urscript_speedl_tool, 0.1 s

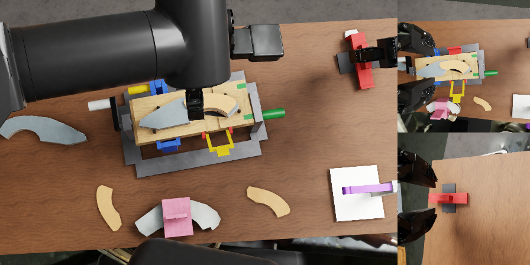R 357 957 362, -6 95 32, -98 0 -18, 46. L -10 824 242, 0 100 -5, 9 -5 -99, 50. Camera 1266, 0 98 20, 100 0 0

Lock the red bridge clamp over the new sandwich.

speedl(in_tool([-0.003, -0.002, 0.061, 0.00, 0.00, 0.00]), a=5) # right
rq_move(150) # right
speedl(in_tool([0.000, 0.000, 0.000, 0.00, 0.00, 0.00]), a=5) # left
rq_move(102) # left
